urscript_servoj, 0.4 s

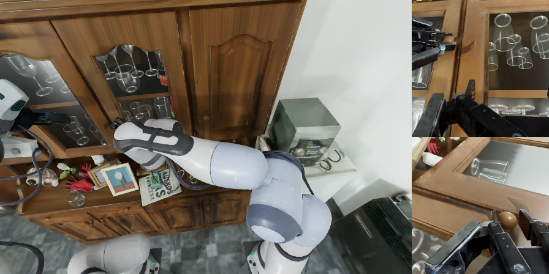R joints 57 6 5 -103 78 180 -1, 436 330 525, 43 84 -33, -4 38 92, 31. L joints 12 -52 11 -120 -6 109 22, 345 449 669, 67 0 -74, 0 100 0, 88. Camera -121 -36 1069, 66 -2 -75, -6 -100 -3
servoj([0.9940, 0.1107, 0.0807, -1.7995, 1.3630, 3.1350, -0.0176]) # right
rq_move(165) # right
servoj([0.2047, -0.9062, 0.1960, -2.1028, -0.1116, 1.9104, 0.3777]) # left
rq_move(0) # left

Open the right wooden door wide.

servoj([0.9943, 0.0783, 0.0885, -1.8373, 1.3790, 3.1436, -0.0293]) # right
rq_move(0) # right
rq_move(1) # left
